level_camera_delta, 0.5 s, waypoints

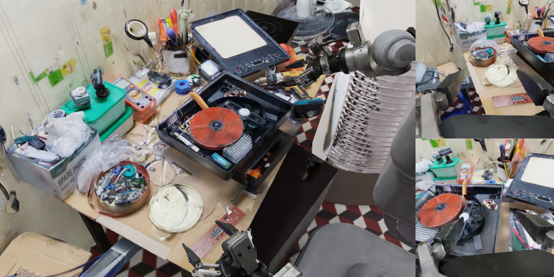R 221 622 807, -78 53 34, 41 2 91, 88. L -12 629 308, -61 32 73, 78 6 63, 82. Camera 833, 0 74 67, 100 0 0

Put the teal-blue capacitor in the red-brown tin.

R608489507514496521500 L515496594449526498499
